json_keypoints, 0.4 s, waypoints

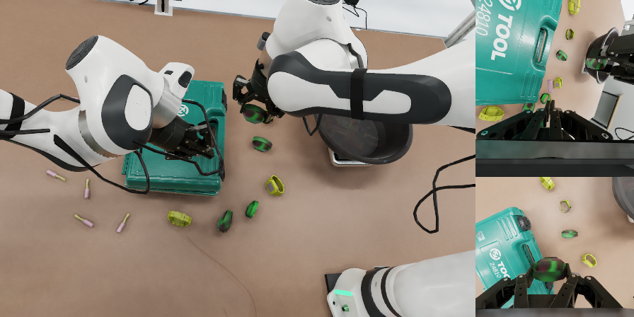R 426 -198 205, -1 0 -100, -39 -92 1, 60. L 318 -83 195, -2 -72 -70, 21 -69 70, 6. Camera -1 -2 851, 42 -20 -89, -6 -98 20
{"right": {"points": [427.3, -197.9, 325.4, 441.7, -161.1, 205.2, 410.3, -235.0, 205.6]}, "left": {"points": [319.6, 2.9, 278.8, 320.4, -91.7, 203.9, 314.9, -74.2, 186.0]}}

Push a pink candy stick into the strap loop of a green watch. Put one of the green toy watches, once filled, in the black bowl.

{"right": {"points": [428.0, -195.9, 327.7, 434.8, -177.6, 207.5, 418.9, -215.1, 207.8]}, "left": {"points": [321.4, -9.2, 268.3, 320.7, -115.6, 211.9, 317.9, -104.8, 195.2]}}
